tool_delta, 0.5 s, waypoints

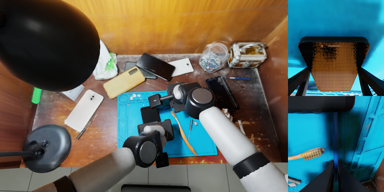R 118 609 202, 0 100 0, -21 0 98, 5. L 29 613 108, -6 94 33, -98 0 -19, 69. Camera 635, -1 93 37, 100 1 0

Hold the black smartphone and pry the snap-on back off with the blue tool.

R500494503500499502495 L500499503500500499480
